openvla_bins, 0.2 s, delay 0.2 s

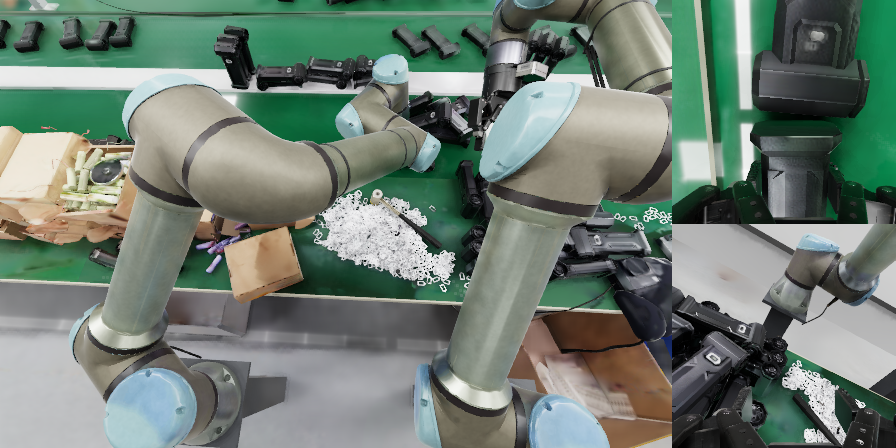R 345 -164 698, -11 99 12, -91 -5 -41, 70. L 181 -193 937, 21 43 88, 5 -90 43, 54. Camera 766, -3 -43 -90

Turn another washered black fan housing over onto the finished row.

116 108 150 144 115 96 208 118 118 110 126 131 123 190
